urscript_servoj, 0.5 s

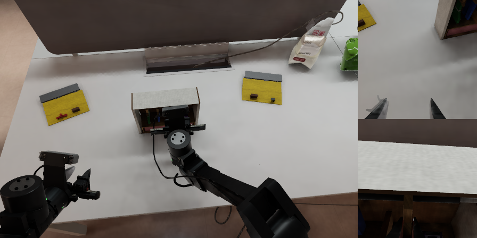R joints 35 138 89 38 33 5, 571 -13 100, 98 4 -18, 4 -100 0, 9. L joints -6 68 46 -14 2 4, 362 246 171, 77 -17 -61, -22 -98 0, 40. Camera 164 0 748, 51 -3 -86, -6 -100 0
servoj([0.6084, 2.4013, 1.5558, 0.6668, 0.5678, 0.0959]) # right
rq_move(228) # right
servoj([-0.1105, 1.1934, 0.8010, -0.2377, 0.0404, 0.0752]) # left
rq_move(138) # left

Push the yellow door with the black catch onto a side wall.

servoj([0.6066, 2.4013, 1.5552, 0.6781, 0.5595, 0.0959]) # right
rq_move(204) # right
rq_move(136) # left
